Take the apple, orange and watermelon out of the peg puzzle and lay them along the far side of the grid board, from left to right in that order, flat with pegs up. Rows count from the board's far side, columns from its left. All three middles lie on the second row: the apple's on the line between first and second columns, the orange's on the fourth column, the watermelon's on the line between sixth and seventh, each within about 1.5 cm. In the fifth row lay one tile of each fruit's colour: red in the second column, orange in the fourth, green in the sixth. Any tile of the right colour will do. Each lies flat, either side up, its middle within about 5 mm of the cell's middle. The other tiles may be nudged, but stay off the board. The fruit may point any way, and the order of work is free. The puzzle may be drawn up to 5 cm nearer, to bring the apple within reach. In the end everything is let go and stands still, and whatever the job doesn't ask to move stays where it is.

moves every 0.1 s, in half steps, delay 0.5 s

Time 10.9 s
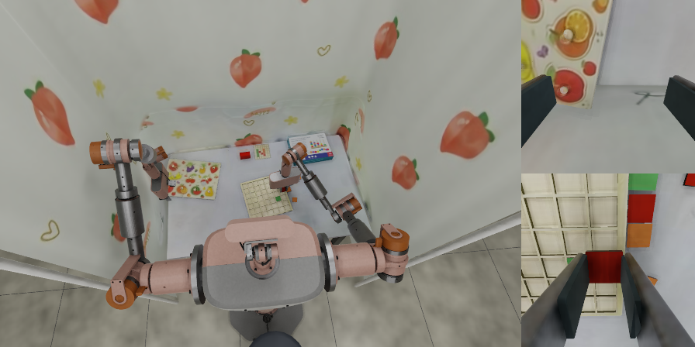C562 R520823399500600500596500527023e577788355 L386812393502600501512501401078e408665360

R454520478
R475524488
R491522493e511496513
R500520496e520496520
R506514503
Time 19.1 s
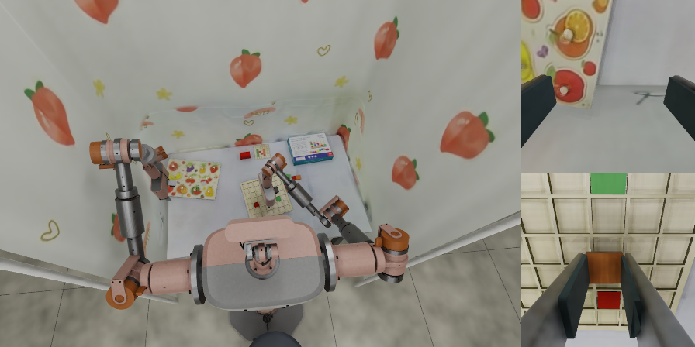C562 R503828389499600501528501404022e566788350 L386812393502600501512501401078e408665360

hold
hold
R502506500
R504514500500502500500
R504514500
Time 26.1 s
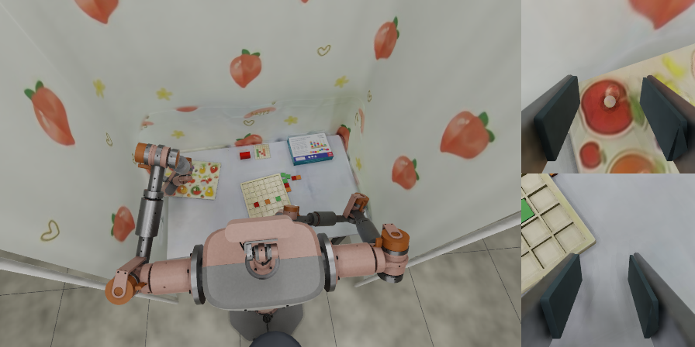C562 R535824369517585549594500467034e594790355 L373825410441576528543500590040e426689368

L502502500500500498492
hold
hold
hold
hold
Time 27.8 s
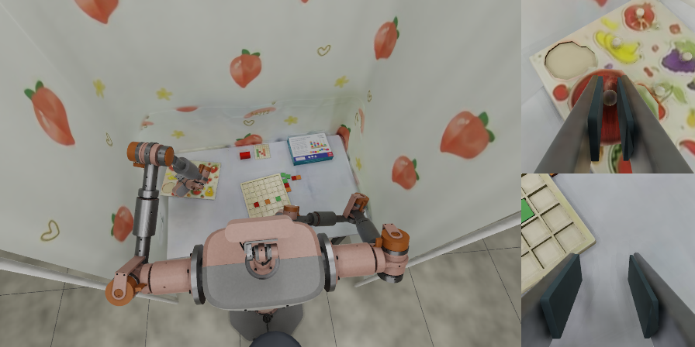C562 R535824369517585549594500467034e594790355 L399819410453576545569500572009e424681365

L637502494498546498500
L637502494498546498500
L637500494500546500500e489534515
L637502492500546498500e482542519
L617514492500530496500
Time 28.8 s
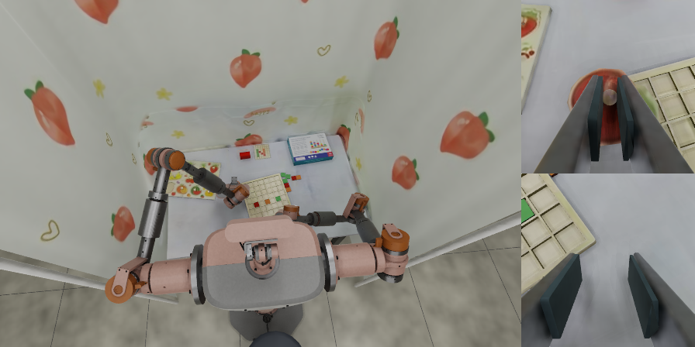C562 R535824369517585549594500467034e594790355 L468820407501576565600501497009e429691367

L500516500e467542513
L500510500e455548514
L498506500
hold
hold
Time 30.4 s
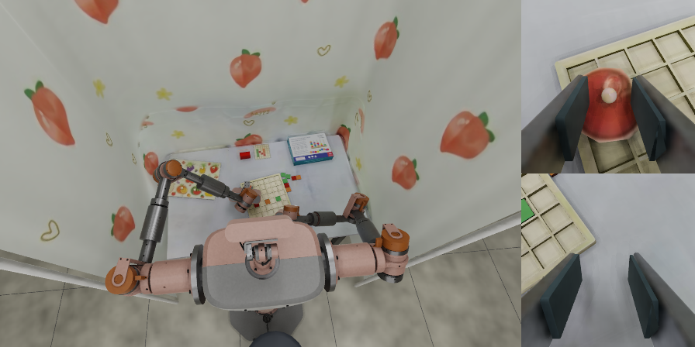C562 R535824369517585549594500467034e594790355 L480830406506576565599501490030e419716372

L498438500
L480420500e449460504
L462420499e429462504
L472454500
L492484501
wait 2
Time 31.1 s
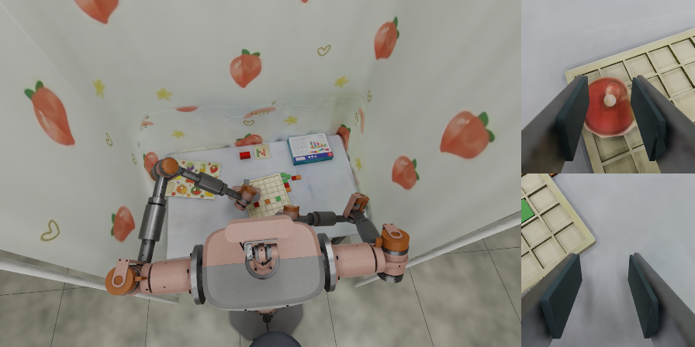C562 R535824369517585549594500467034e594790355 L480823406506576564600501490030e416713373

hold
L498504498e504496500
L486516497498500500500e510482499
L466532495494498501500e516464495
L440542495490496503500e525448492
L410546496488490505500e531434489
L377542503487484507500e536426483
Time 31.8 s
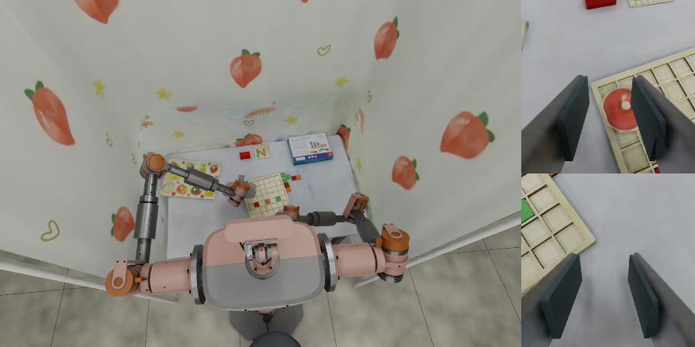C562 R535824369517585549594500467034e594790355 L475815406505576565600500491030e408707373

L351530509485476507500e538422477
L328512513487468507500e538420473
L314490518490460505500e539422469
L312468518494454505500e537426465
L322448517498450504500e535432465
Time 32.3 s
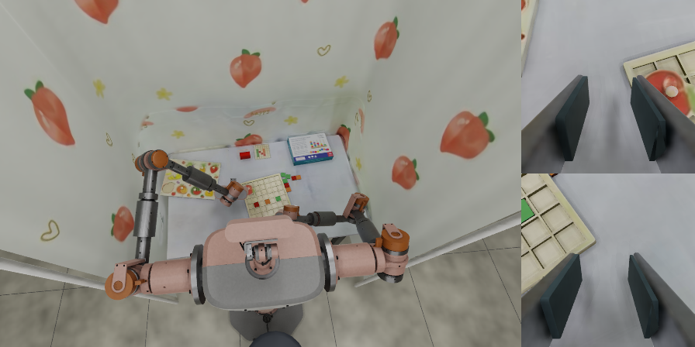C562 R535824369517585549594500467034e594790355 L461824405501581558600500497030e413697371

L343440511502452500500e531442467
L371438509504458496500e525452470
L405448506504470498500e518464477
L444464503504482498500e509480485
L478484500502492500500e505492494
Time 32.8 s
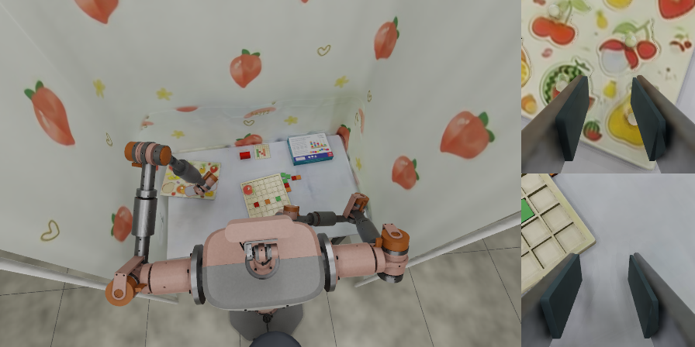C562 R535824369517585549594500467034e594790355 L418824407482587546595504531030e422678364

L494496499
hold
hold
hold
L502522502
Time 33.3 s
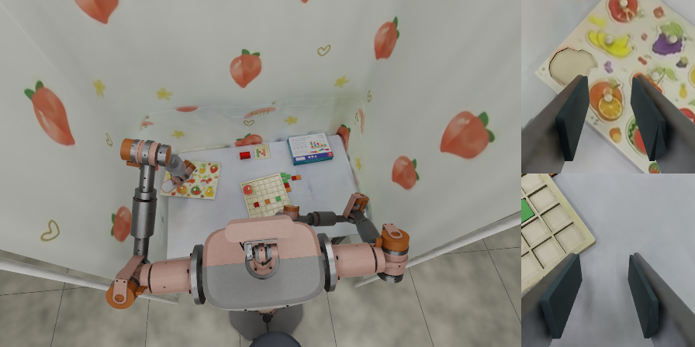C562 R535824369517585549594500467034e594790355 L393812408471586542582500557030e427669359

L504544504
L504564502e426550542
L504572502e414560545
L502566498
L502554498
L500538498e454538518
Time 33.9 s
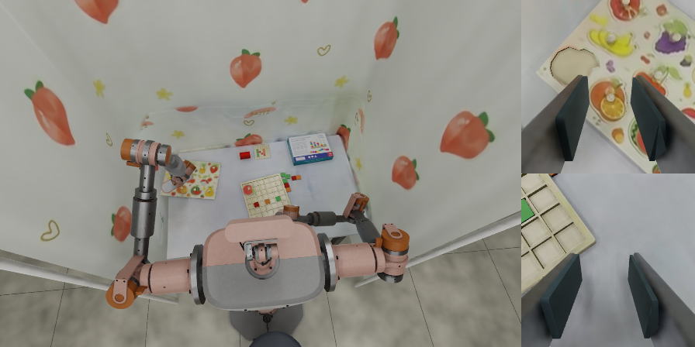C562 R535824369517585549594500467034e594790355 L393815408470586541582501557030e425671360

L500528500e449530514
L500516500500498498477
L500506498500500498477
L500500500500500500493
Le486502501
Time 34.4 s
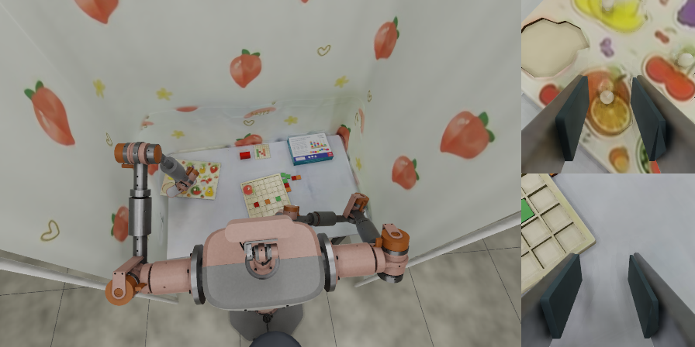C562 R535824369517585549594500467034e594790355 L393829409470586541583501556030e413683368

Le484502501
hold
hold
hold
L502472500
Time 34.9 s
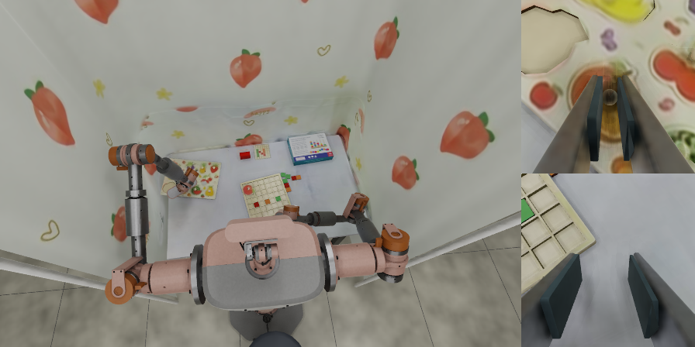C562 R535824369517585549594500467034e594790355 L393832409471586541582501557010e406686370

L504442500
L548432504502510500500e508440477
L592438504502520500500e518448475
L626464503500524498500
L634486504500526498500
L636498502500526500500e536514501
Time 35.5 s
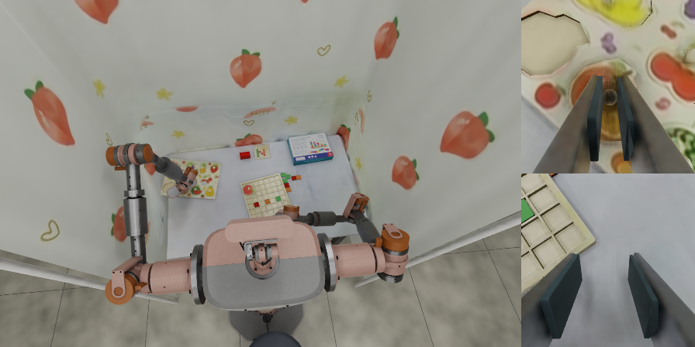C562 R535824369517585549594500467034e594790355 L394829409470586541582501557010e406684369

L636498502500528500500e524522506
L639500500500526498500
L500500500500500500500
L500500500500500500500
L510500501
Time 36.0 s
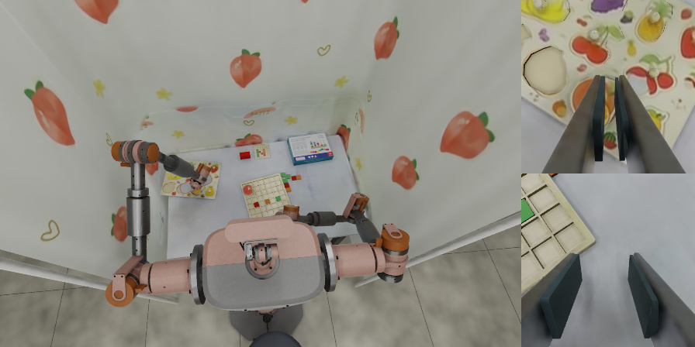C562 R535824369517585549594500467034e594790355 L419819409478586546591501541006e414675364

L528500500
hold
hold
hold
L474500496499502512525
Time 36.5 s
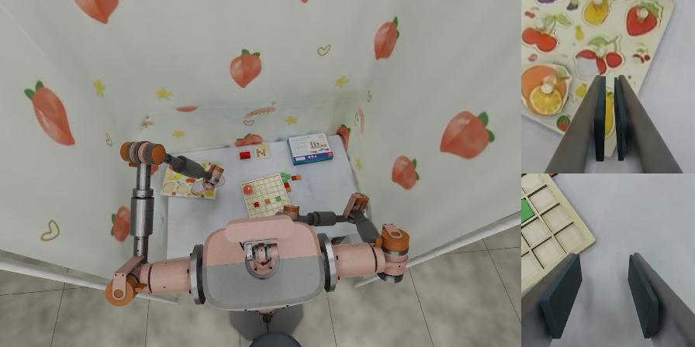C562 R535824369517585549594500467034e594790355 L434819410484586548595501530005e418678365

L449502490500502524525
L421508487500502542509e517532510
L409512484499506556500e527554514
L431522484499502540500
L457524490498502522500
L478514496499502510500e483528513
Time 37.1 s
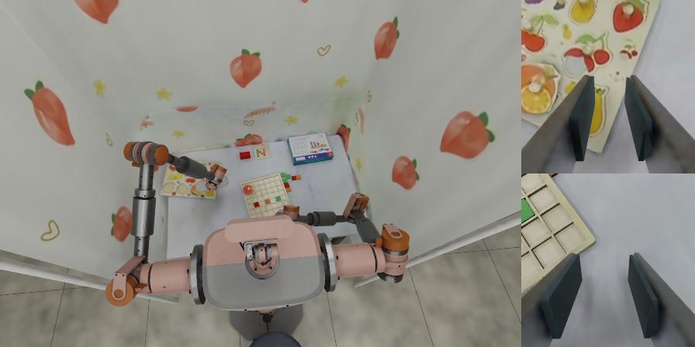C562 R535824369517585549594500467034e594790355 L434819410481585548596506529025e420679365

L494504497e477516510
hold
hold
hold
hold
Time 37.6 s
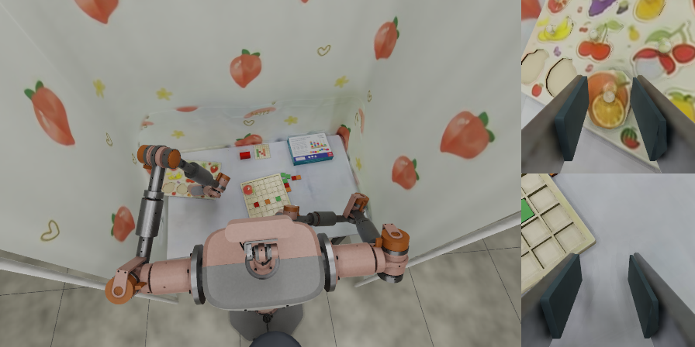C562 R535824369517585549594500467034e594790355 L417822407456575549590536526030e426687367

L498518502
L496534504
L496534502e458546518
L492526499e442544521
L494518497498498498476
L498508498498498498476
L500500500500498500493e473512506
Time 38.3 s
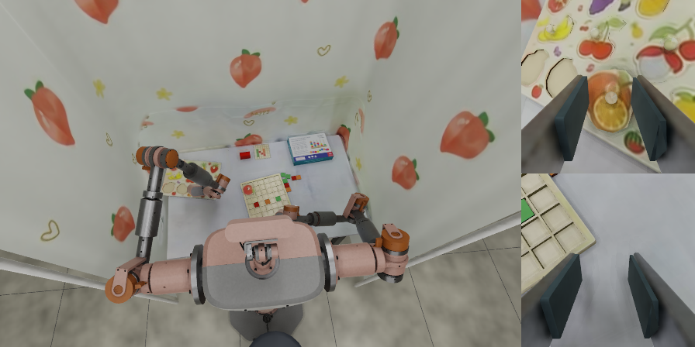C562 R535824369517585549594500467034e594790355 L416825407455575549589537525030e423690368

Le475512506
hold
hold
hold
hold
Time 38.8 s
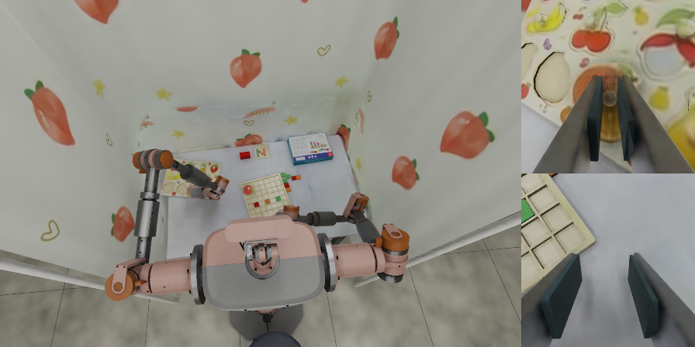C562 R535824369517585549594500467034e594790355 L415829407455575549589537525010e416697371

hold
L502472500
L508442501500502498500
L560440505499508490500e470462493
L608452507497514484500e480480496
L636476508498516480500
L640492506498516480500
L644498506498516482500
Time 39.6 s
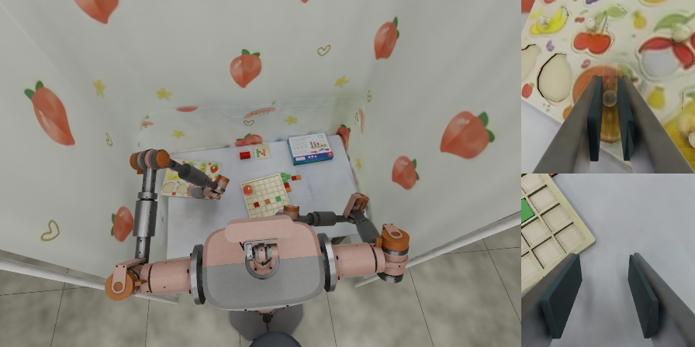C562 R535824369517585549594500467034e594790355 L415826407455575549589537525010e413697372

L644500506498516482500e518540506
L642500506498518480500e511550509
L642502504496516480500
L642502506496516482500
L644502504496516480500
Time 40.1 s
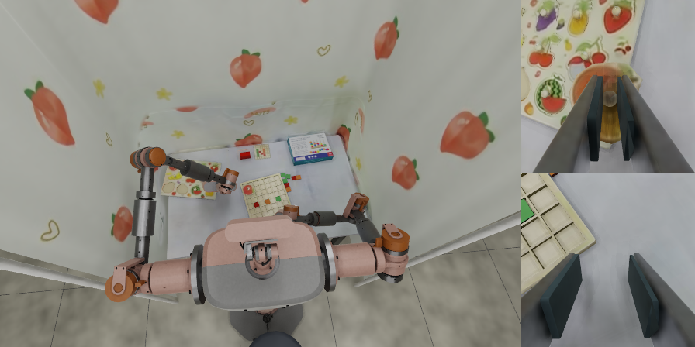C562 R535824369517585549594500467034e594790355 L443818409472581551596525514010e413693370

L626514505497512484500e528564502
L608524503497510486500e526578500
L568538498497506492500
L534540501
L514534499
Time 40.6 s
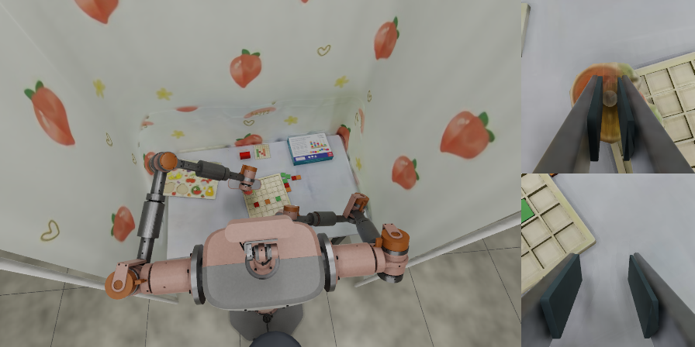C562 R535824369517585549594500467034e594790355 L479818411494585552600509497010e420702371

L502526498e490552501
L500518500e480554502
L500514498
L500506498
hold
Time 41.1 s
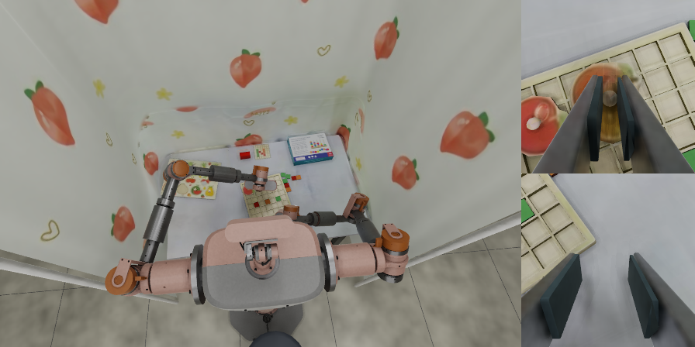C562 R535824369517585549594500467034e594790355 L499825411504587550600500491010e427715371

Le496510500
Le496510500
hold
hold
hold
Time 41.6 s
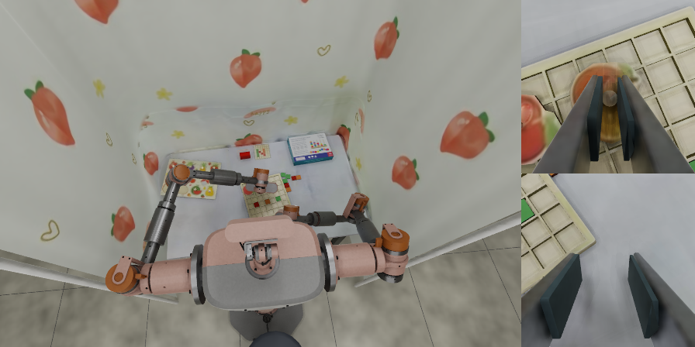C562 R535824369517585549594500467034e594790355 L499829411505587550599501490010e426722371

L498508502
L496516502
L498514500500498500521
L500506498500498500521e488534499
L500500500500500500508e486530499
hold
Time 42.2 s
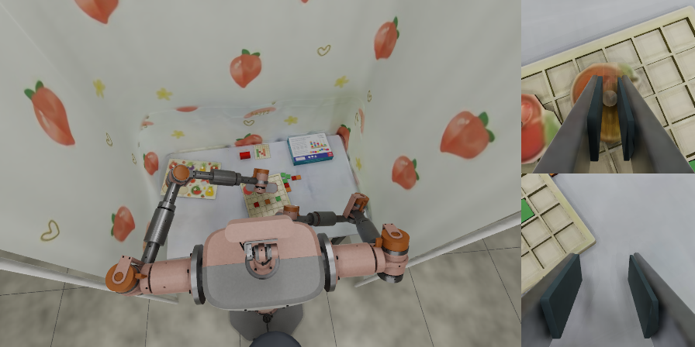C562 R535824369517585549594500467034e594790355 L499829411504587550600501490010e425724371

hold
hold
hold
hold
L498468500
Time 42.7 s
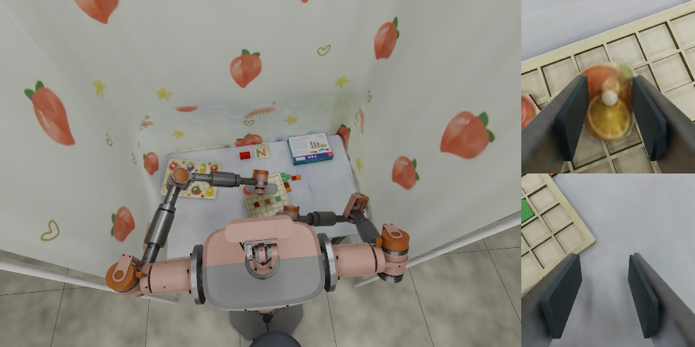C562 R535824369517585549594500467034e594790355 L499831411504587550600501491030e423727371

L496436500
L480420500
L464420499
L472450500e461480507
L490482501e484502503
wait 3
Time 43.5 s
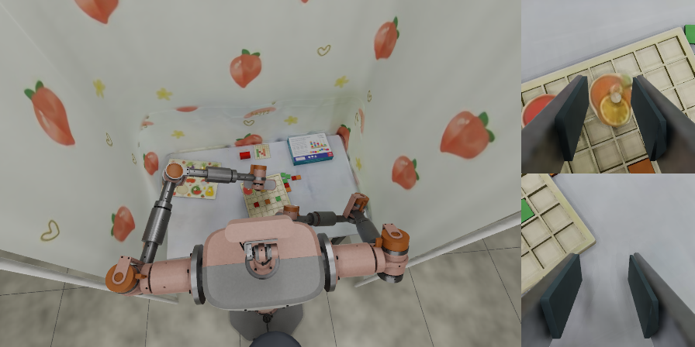C562 R535824369517585549594500467034e594790355 L496819411504587550600501491030e419721372

L496504498500498500500e502496500
L481514492498492502500e506486501
L457528484496482504500e512472499
L431538482493474507500e516458497
L403542482493466509500e518448496
L375540485495454512500e521440494
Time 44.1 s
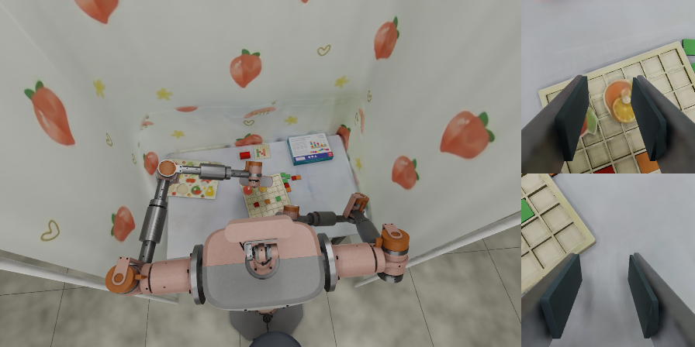C562 R535824369517585549594500467034e594790355 L493814411504586550600500492030e415718373

L350532491499446514500e523436492
L333520500505440514500e525434488
L323504503511434515500e523436486
L319486506515432513500e523438484
L329474509519434512500e519442484
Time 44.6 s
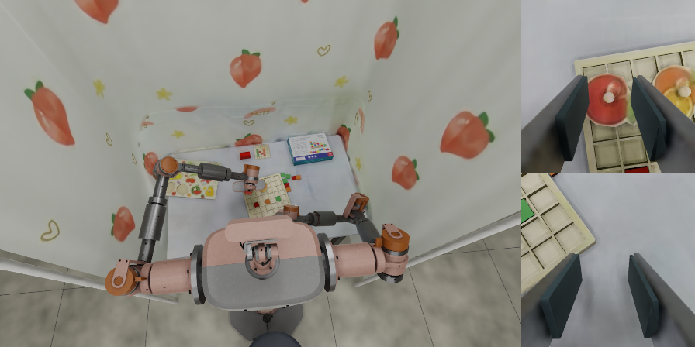C562 R535824369517585549594500467034e594790355 L477823407489589545599504516030e418710372

L345464509521438510500e517450483
L371462507521448508500e515458485
L403466506517460508500e511470489
L442478503512476505500e507482493
L478490502506490503500e504492496
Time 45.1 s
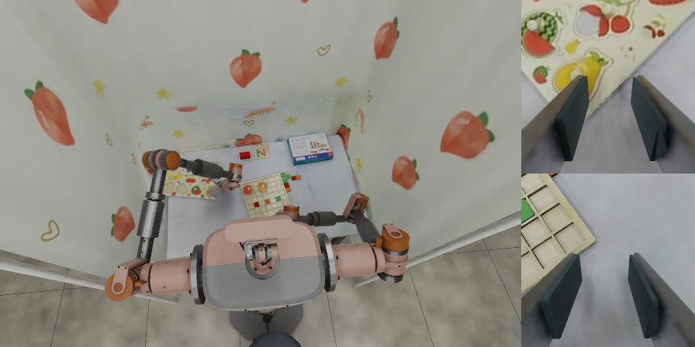C562 R535824369517585549594500467034e594790355 L435825406457583535572509568030e423694369

L496498502
hold
hold
hold
L498522500
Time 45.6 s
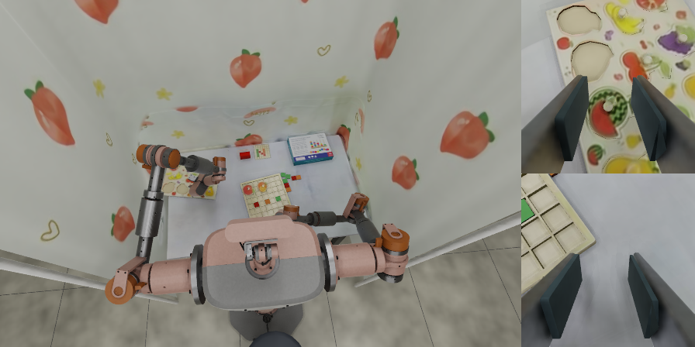C562 R535824369517585549594500467034e594790355 L410818407441576528543500590030e426686366

L498544502
L498556500e472558524
L500556500e460562525
L500546496
L500532498
L500514500498500498477e465526511
L500504500500500498477e453522512
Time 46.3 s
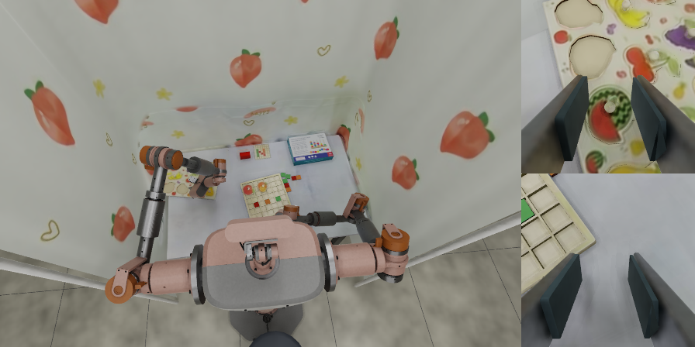C562 R535824369517585549594500467034e594790355 L409824407441575528543500590030e427691368

L500502498500500500493
hold
hold
hold
hold
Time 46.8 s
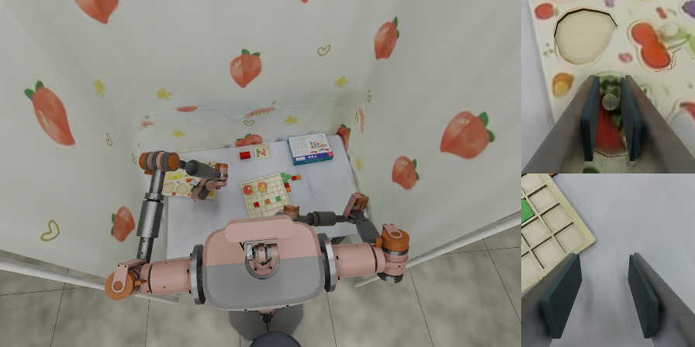C562 R535824369517585549594500467034e594790355 L409831407441576528543500590012e421701371

hold
L502472500
L504444500
L549432508500524498500e483456492
L593436514500548498500e495462492
L627464515500560498500
L635486516502562500500
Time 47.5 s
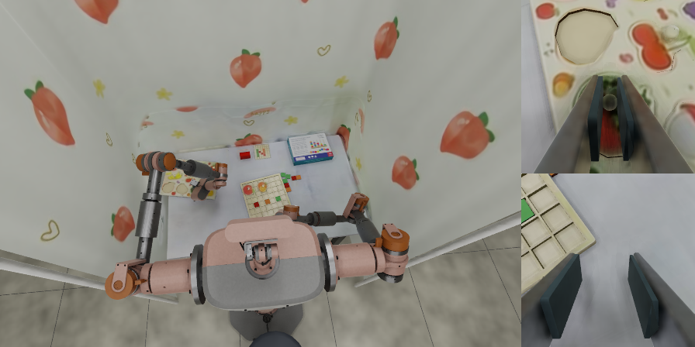C562 R535824369517585549594500467034e594790355 L409831407441576528543500590009e418701372

L639498514500562500500e532518499
L639500514500562500500e512526503
L639502512500562498500
L637500512500564500500
L639500512500562500500e508524503
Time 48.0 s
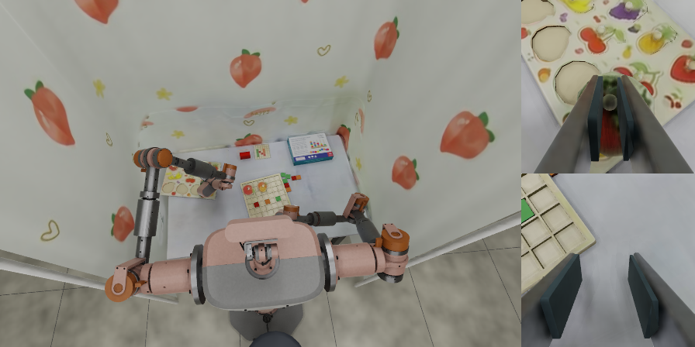C562 R535824369517585549594500467034e594790355 L428818410453576545569500572009e418693370

L637500514500562498500e493534507
L637502512500560496500
L635500512500560498500
L635500514500562500500e497534506
L637500514500560498500e491544507
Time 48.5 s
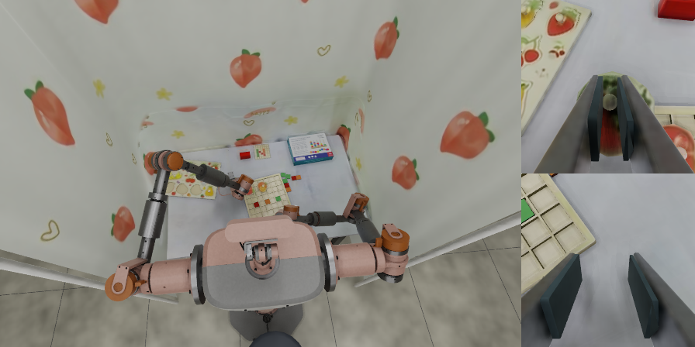C562 R535824369517585549594500467034e594790355 L463819413484576563598502522009e426696369

L618512510498540496500
L597520510500526498500
L564530504500512498500e502578502
L532538501e492578503
L512532499
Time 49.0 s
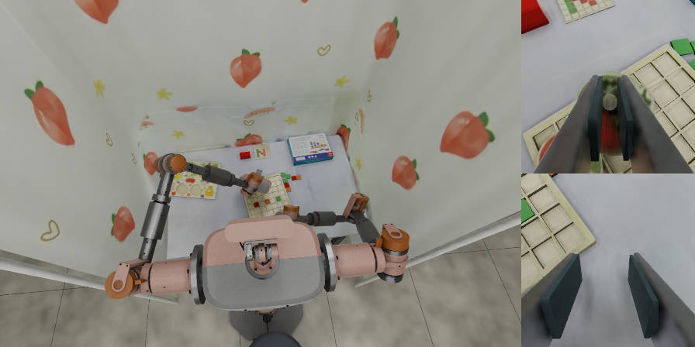C562 R535824369517585549594500467034e594790355 L499819416521576561593503464009e427703370

L504524500
L500516500e480544502
L500512500e474550502
L500508498
hold
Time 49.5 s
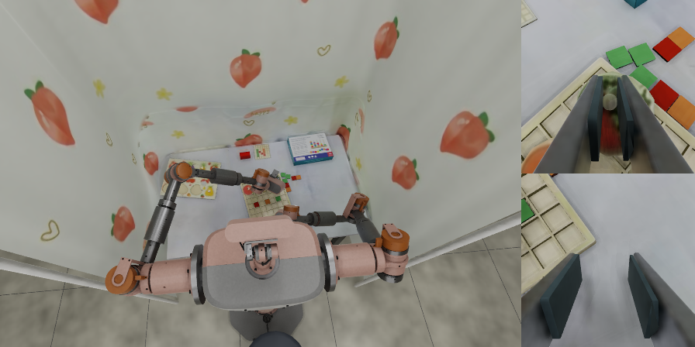C562 R535824369517585549594500467034e594790355 L517825417532576556586501449009e428718370

hold
hold
hold
L500506502
L498514502
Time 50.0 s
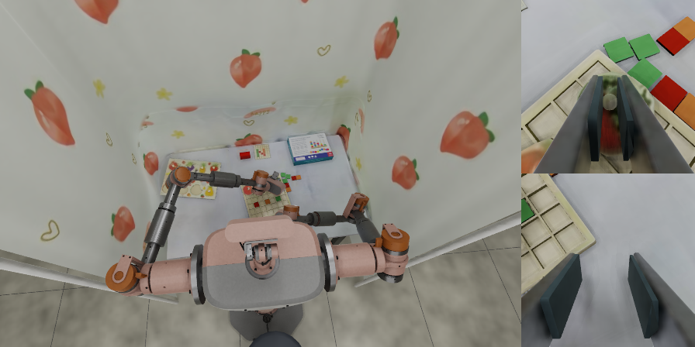C562 R535824369517585549594500467034e594790355 L517829417532576556586501449009e425726370

L498512500500502502521
L500506500500502502521e480536498
L500502500500500500508e480534498
hold
hold
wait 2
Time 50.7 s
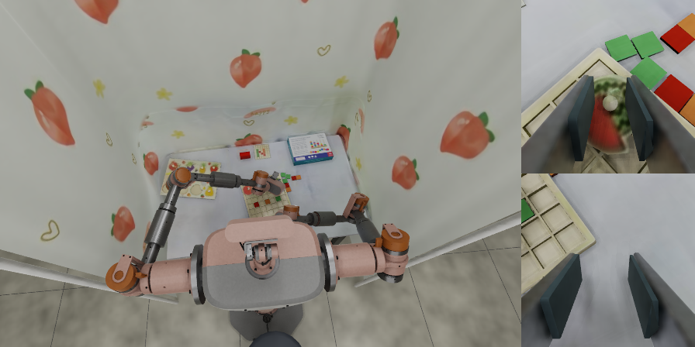C562 R535824369517585549594500467034e594790355 L517830418532576556586502449026e425728370

hold
L500470500
L500442498
L495426490
L487422483e465466509
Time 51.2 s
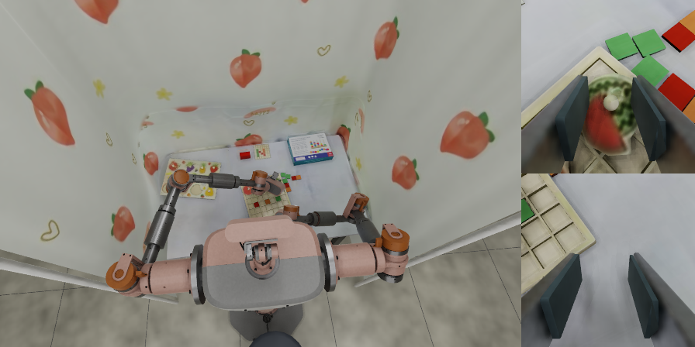C562 R535824369517585549594500467034e594790355 L517830418532576556586501449030e423731370

L493452487e473488506
L498484496
hold
hold
hold
hold
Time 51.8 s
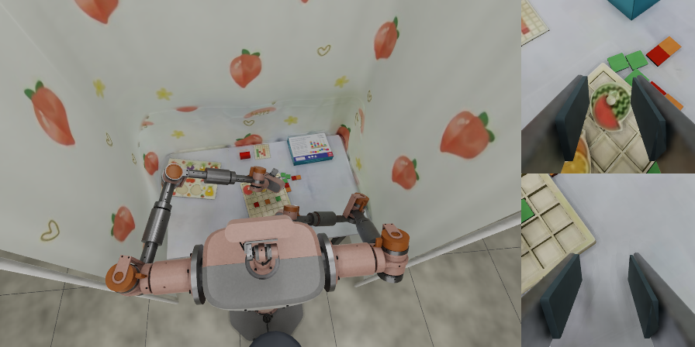C562 R535824369517585549594500467034e594790355 L516816416532576556586501449030e419724372

hold
hold
hold
hold
hold
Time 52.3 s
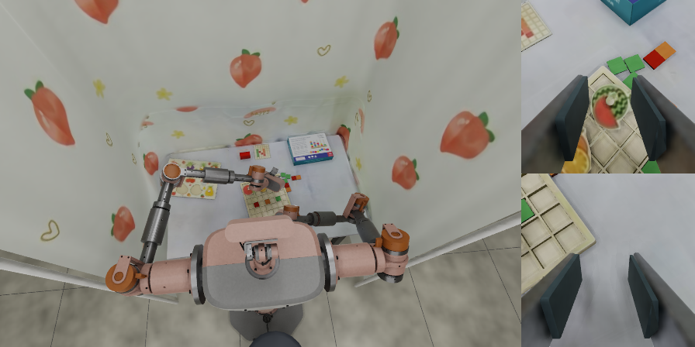C562 R535824369517585549594500467034e594790355 L516815415532576556586501450030e417723372

hold
hold
hold
hold
hold
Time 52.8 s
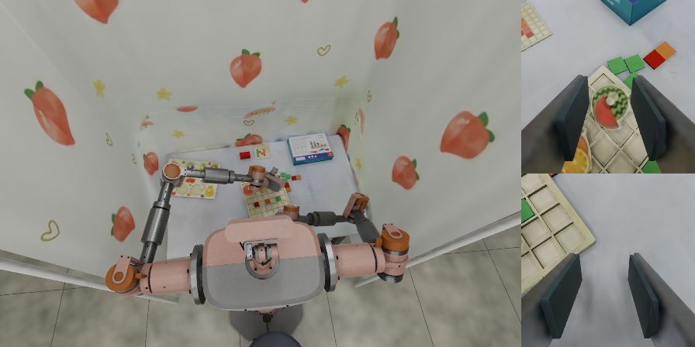C562 R535824369517585549594500467034e594790355 L516815416532576556586501450030e417723372

done
